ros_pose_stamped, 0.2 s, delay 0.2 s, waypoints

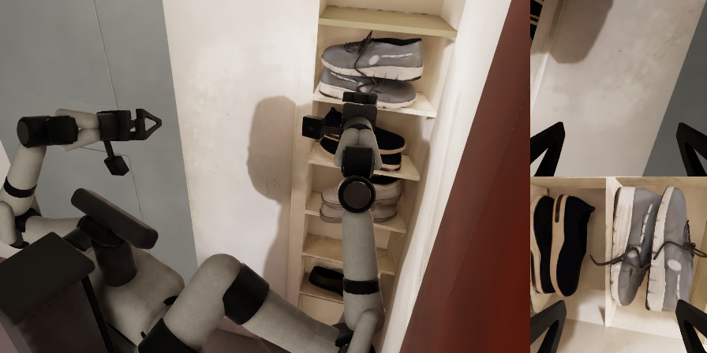R 560 -165 252, 86 47 -21, 18 11 98, 89. L 320 256 199, 93 1 -36, -13 94 -31, 89. Base. Camera -239 -528 736, 64 48 -60, 61 -80 0
right_pose: {position: {x: 0.5605, y: -0.1653, z: 0.2523}, orientation: {x: 0.395, y: 0.672, z: 0.538, w: 0.322}}
right_gripper: {position: 0.0889}
left_pose: {position: {x: 0.3202, y: 0.2562, z: 0.1988}, orientation: {x: -0.143, y: 0.812, z: -0.091, w: 0.559}}
left_gripper: {position: 0.0892}
base: {forward: 0.0000, left: 0.0000, turn_left: 0.000}

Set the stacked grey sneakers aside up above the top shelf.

right_pose: {position: {x: 0.5603, y: -0.1651, z: 0.2523}, orientation: {x: 0.396, y: 0.675, z: 0.538, w: 0.315}}
left_pose: {position: {x: 0.3202, y: 0.2562, z: 0.1988}, orientation: {x: -0.144, y: 0.812, z: -0.093, w: 0.558}}
base: {forward: 0.0188, left: 0.0040, turn_left: 0.000}
